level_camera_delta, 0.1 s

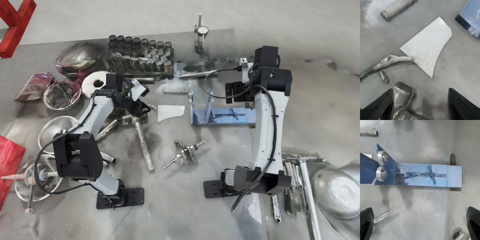R 212 571 411, -2 88 47, 100 -1 6, 98. L -183 735 473, 49 79 36, 70 -12 -70, 59. Camera 873, -2 88 48, 100 2 0

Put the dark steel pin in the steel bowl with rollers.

R500500500 L539504528506511496501
